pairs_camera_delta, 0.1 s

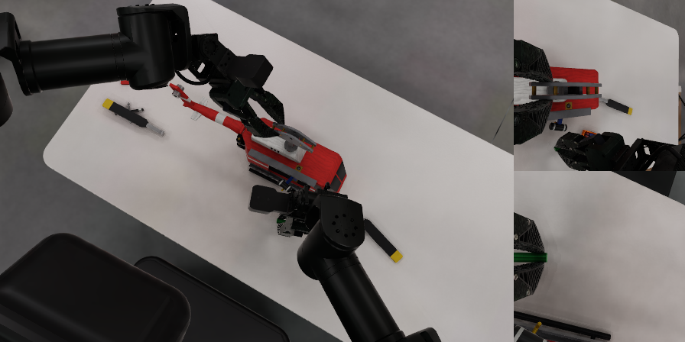R 59 115 1144, -25 21 95, 17 -95 25, 11. L 41 -88 1020, 59 50 63, -48 85 -22, 20. Camera 1179, 0 -26 -97

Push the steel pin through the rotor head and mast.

R: position x=+0 y=+2 z=-4 rotation rx=+0.0 ry=+0.1 rz=+0.1 grip=-11 | L: position x=+0 y=+0 z=+0 rotation rx=+0.0 ry=+0.1 rz=+0.0 grip=-20
